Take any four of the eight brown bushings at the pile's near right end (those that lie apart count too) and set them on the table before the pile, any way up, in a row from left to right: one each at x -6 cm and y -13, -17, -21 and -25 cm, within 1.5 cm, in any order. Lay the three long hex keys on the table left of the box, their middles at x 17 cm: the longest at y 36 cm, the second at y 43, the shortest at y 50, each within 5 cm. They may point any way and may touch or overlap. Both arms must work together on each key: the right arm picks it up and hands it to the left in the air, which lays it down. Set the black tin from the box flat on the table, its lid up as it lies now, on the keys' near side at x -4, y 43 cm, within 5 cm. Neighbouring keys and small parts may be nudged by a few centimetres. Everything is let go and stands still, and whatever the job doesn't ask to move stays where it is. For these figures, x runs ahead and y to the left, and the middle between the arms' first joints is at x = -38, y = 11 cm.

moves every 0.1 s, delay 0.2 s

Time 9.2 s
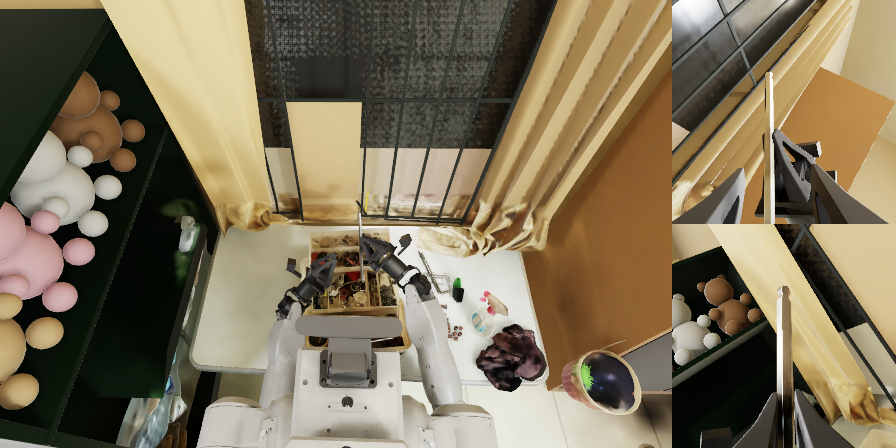C556 R508753406427463557532556577010e568815277 L490762395563441550510442419040e450816262

R487493498502498506490 Le488501502
R495496498 Le488501501
R499498498
R499498498 L497500501
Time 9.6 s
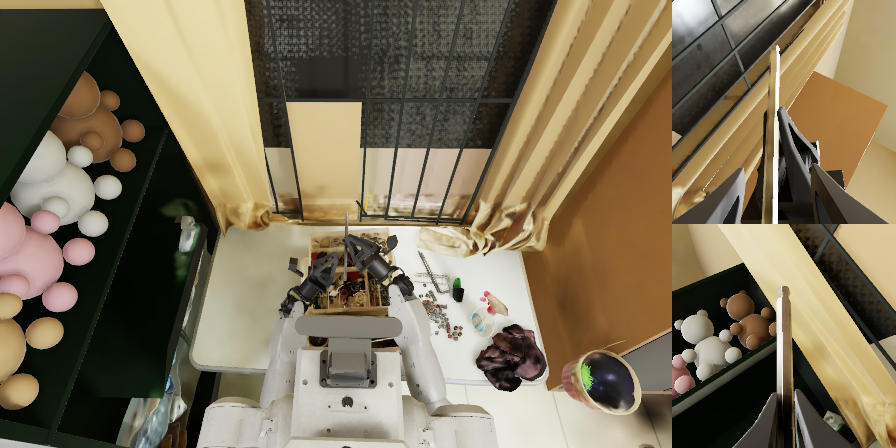C556 R499750406430454554524556579010e559816278 L492761396562438548507443418040e449816263

R499498498
R499498498
hold
hold
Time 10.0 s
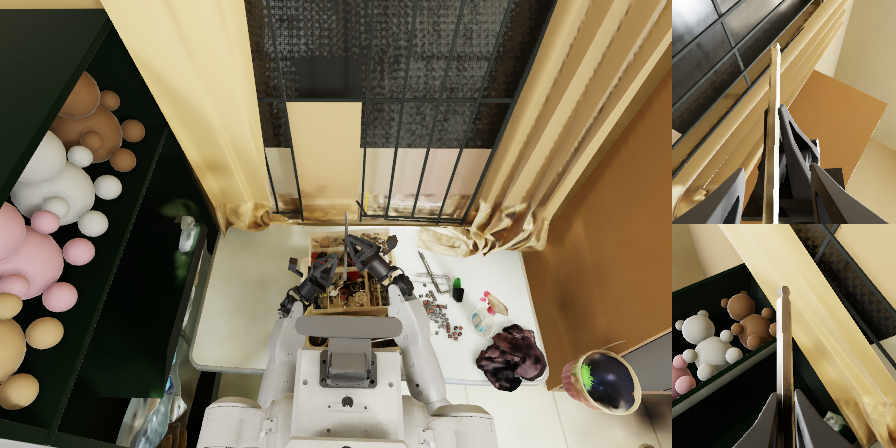C556 R499750405430453554523556579010e559816278 L491762396562439548507443418040e447816263

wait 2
L504500501
L508500502
L514500503
L518500504e497500506
L516500503e494501506
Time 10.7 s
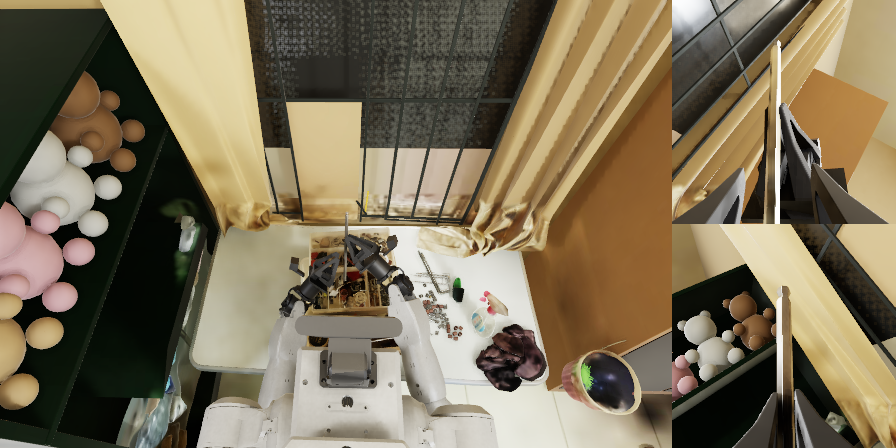C556 R499749405430453553523556580010e559816278 L493761396563439548508443418040e448816264

L511500502
L501501502500500500461
L501501501500500500461
L500501500500500500476
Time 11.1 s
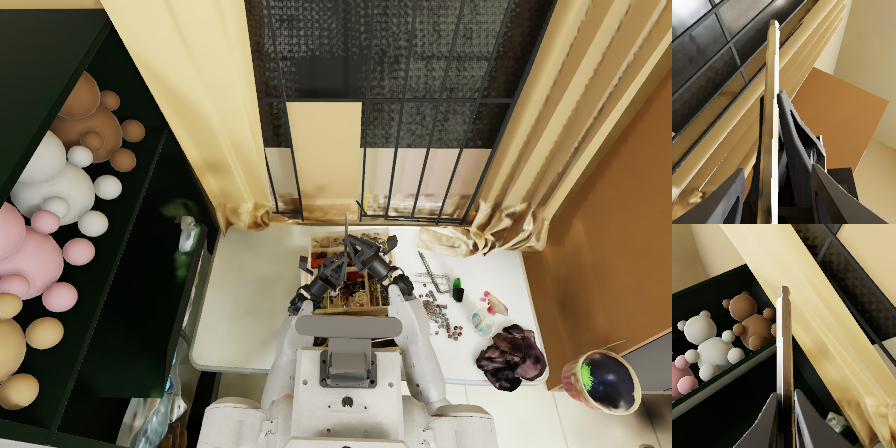C556 R499749405430453553523556580010e559816278 L499761397562438548507443418032e448817265

L500500499500501500492
L500500499500501500492
L500500499500501500492
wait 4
R500500500500500500528
R500500500500500499528
R500500500500500499522
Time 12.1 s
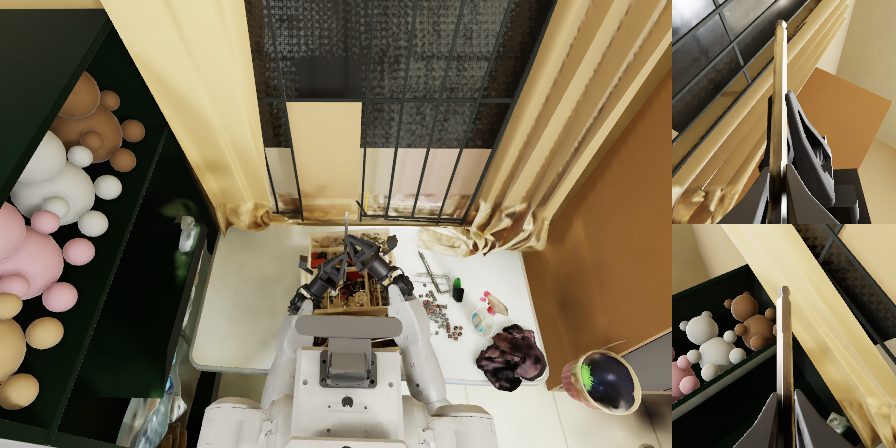C556 R499749405430452553522556580012e559816278 L499761397563439549508443418010e447817266

R500501500499500500505
hold
R500502500
R500502500
